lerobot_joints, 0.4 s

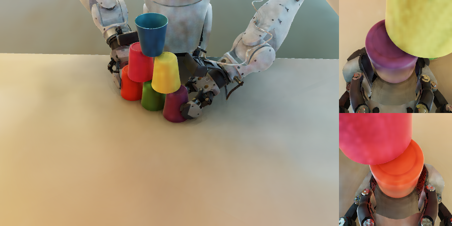R joints -119 -56 60 -113 -78 19 4, 263 -119 31, 81 33 -48, 37 -93 0, 70. L joints 78 -62 -49 -87 78 -30 -5, 351 17 31, 34 -81 -47, -92 -39 -1, 68. Camera 959 -10 595, -71 0 -70, 0 100 1
{"right_j1.pos": -119.1, "right_j2.pos": -56.4, "right_j3.pos": 60.1, "right_j4.pos": -113.5, "right_j5.pos": -77.6, "right_j6.pos": 18.7, "right_j7.pos": 3.7, "right_grip.pos": 58, "left_j1.pos": 78.3, "left_j2.pos": -62.3, "left_j3.pos": -49.2, "left_j4.pos": -87.1, "left_j5.pos": 77.8, "left_j6.pos": -30.4, "left_j7.pos": -5.3, "left_grip.pos": 57}

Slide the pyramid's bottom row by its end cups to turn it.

{"right_j1.pos": -115.3, "right_j2.pos": -55.9, "right_j3.pos": 60.6, "right_j4.pos": -112.7, "right_j5.pos": -76.1, "right_j6.pos": 15.4, "right_j7.pos": 5.4, "right_grip.pos": 47, "left_j1.pos": 77.7, "left_j2.pos": -63.7, "left_j3.pos": -49.7, "left_j4.pos": -86.0, "left_j5.pos": 77.0, "left_j6.pos": -29.6, "left_j7.pos": -5.9, "left_grip.pos": 45}
